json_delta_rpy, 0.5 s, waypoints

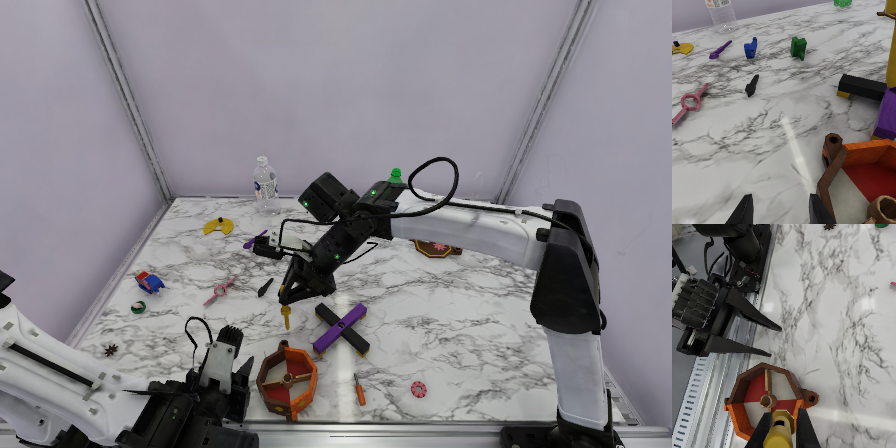R 181 85 195, -28 68 -68, 96 14 -25, 11. L 117 169 88, 90 -19 -39, -25 -96 -9, 35. Camera -174 1 659, 77 -1 -64, 0 -100 1

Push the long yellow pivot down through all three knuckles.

{"right": {"position": {"x": -1.3, "y": 15.6, "z": -37.2}, "rotation": {"roll": 1.6, "pitch": -14.9, "yaw": 4.2}, "grip": 0.00}, "left": {"position": {"x": -0.6, "y": -0.7, "z": -3.0}, "rotation": {"roll": -1.6, "pitch": -0.7, "yaw": -0.4}}}
